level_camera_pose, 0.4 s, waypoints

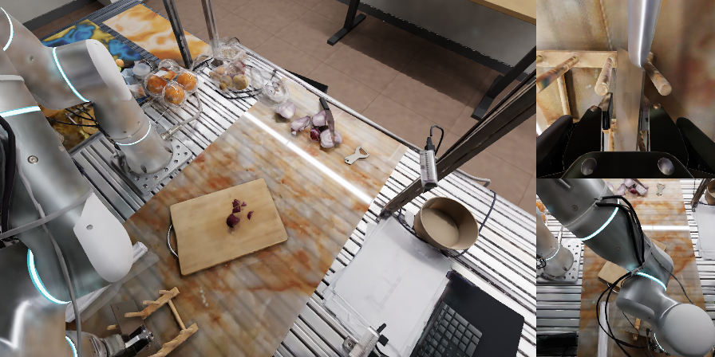R -311 719 -89, -4 100 -3, -78 -5 -62, 28. Camera 790, 0 89 46, 100 0 0
R422680228496600497422495438028

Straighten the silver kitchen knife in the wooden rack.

R424680229494600495422492437028
